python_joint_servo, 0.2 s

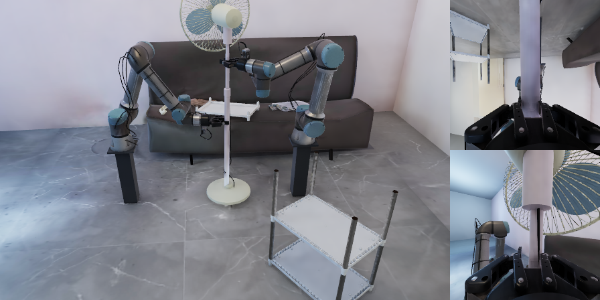R joints 183 -97 122 -205 -132 -180, 18 -74 626, 63 78 0, 78 -63 0, 37. L joints -10 -68 122 -54 92 -180, 5 -93 249, -21 -98 1, 98 -21 0, 37. Camera -2048 6 1205, 87 -3 -49, -5 -100 -2
right.servo_j([3.193, -1.701, 2.136, -3.583, -2.300, -3.142])
right.gripper.move(0.037)
left.servo_j([-0.177, -1.194, 2.133, -0.943, 1.605, -3.140])
left.gripper.move(0.037)

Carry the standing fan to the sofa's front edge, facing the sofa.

right.servo_j([3.161, -1.712, 2.145, -3.582, -2.302, -3.142])
right.gripper.move(0.000)
left.servo_j([-0.102, -1.171, 2.096, -0.933, 1.715, -3.136])
left.gripper.move(0.000)
